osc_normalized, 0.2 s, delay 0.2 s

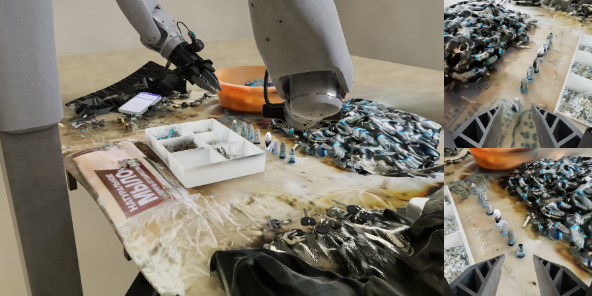R 460 -236 110, 50 65 -57, 79 -61 0, 27. L 491 120 103, 31 -76 -57, -93 -37 0, 28. Camera -125 -849 396, 51 77 -37, 83 -55 0

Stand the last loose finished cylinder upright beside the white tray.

[0.003, 0.006, -0.001, 0.000, 0.000, 0.000, 0.29, 0.006, -0.007, 0.003, -0.007, -0.001, 0.000, 0.28]
